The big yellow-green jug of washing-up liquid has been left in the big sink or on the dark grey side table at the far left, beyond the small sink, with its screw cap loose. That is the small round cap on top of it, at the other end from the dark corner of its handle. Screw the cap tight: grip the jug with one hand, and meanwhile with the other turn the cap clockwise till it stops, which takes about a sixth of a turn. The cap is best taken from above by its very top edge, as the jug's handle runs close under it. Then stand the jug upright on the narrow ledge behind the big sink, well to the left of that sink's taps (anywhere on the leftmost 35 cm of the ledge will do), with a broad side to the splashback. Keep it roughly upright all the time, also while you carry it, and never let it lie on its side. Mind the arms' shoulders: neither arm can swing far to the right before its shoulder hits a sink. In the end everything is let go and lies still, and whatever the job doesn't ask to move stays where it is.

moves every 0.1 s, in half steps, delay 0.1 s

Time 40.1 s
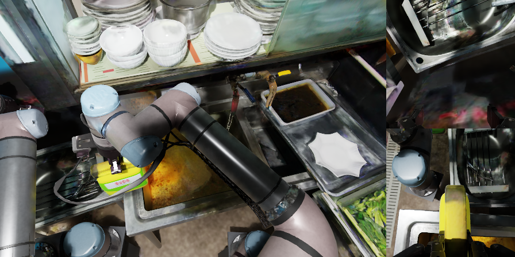C557 R444670323487599497469499595030 L362666373501587549400500503088

R500506498
R500506498
R500506498
R500506498
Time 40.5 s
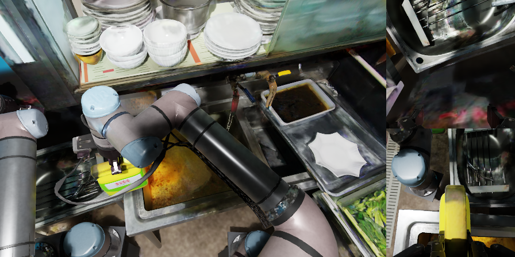C557 R444670323487599497469499595030 L362666373501587549400500503088

R500506498
R500506498
R500506498
R500506498
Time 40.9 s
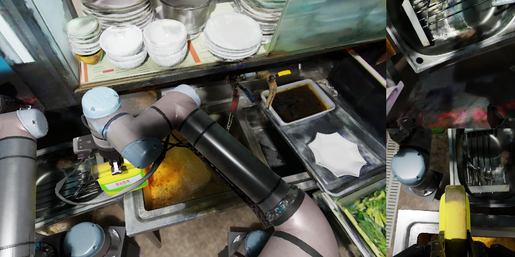C557 R444671323487599497469499595030 L362666373501587549400500503088

R500506498
R500506498
R500506498
R500504498
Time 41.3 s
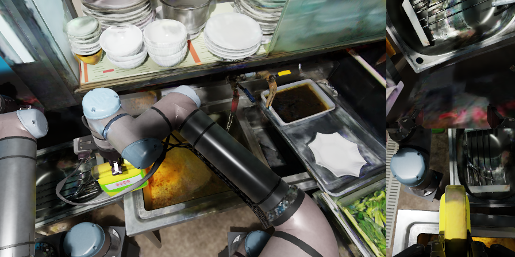C557 R444672323487599497469499595030 L362666373501587549400500503088

R500506498
R500506498
R500508498
R502508498
